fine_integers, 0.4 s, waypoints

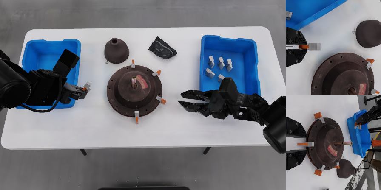R 424 -148 135, 35 76 -55, 91 -41 0, 25. L 466 230 115, 34 -23 -91, -58 -82 0, 7. Camera 147 5 864, 38 -1 -93, -1 -100 0
42388,-14768,13459,-20114,-12955,-10813,2466,46607,23031,11495,28171,-8991,6053,679

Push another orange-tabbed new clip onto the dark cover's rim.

42386,-14772,13453,-20107,-12954,-10804,2516,39959,17354,5716,26775,-11778,5644,0
